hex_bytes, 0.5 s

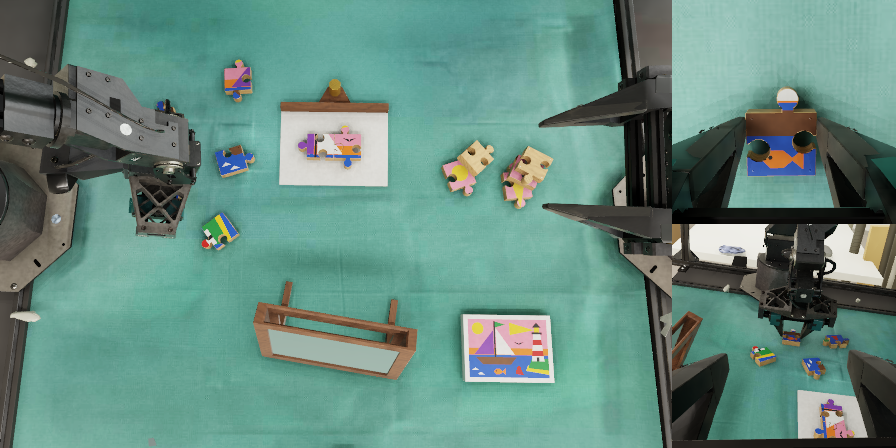R 186 396 128, -100 5 -1, -2 -16 99, 65. L -243 645 174, -38 92 2, 2 -1 100, 37. Camera 664, 0 98 19, 100 0 0

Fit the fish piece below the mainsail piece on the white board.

80080080080080080000082881D6CD7E97B68619A4
